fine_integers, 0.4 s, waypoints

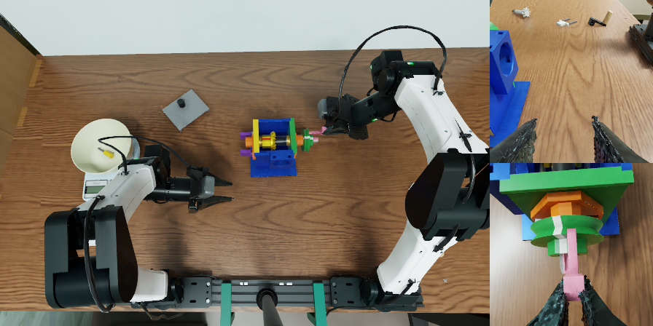R 394 -152 141, -1 61 -79, 100 1 -1, 9. L 235 106 134, 2 -96 -29, -100 -2 1, 30. Camera 68 33 799, 34 4 -94, 0 -100 -4
39439,-15181,14078,-18326,-18508,-6131,918,23473,10608,13363,14377,-14031,10644,3014

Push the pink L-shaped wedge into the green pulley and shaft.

39792,-15072,12062,-18345,-18547,-5723,0,23465,10606,13363,14376,-14031,10634,3013
